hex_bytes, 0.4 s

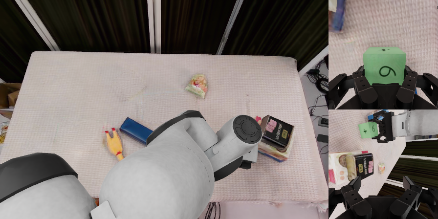R 451 599 185, -76 53 38, -47 -85 24, 85. L 188 799 146, -2 100 -1, -21 -1 -98, 64. Camera 852, 2 93 38, 100 -2 0

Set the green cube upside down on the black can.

8097FF80A7FE7FB807000803802803810800804B9D
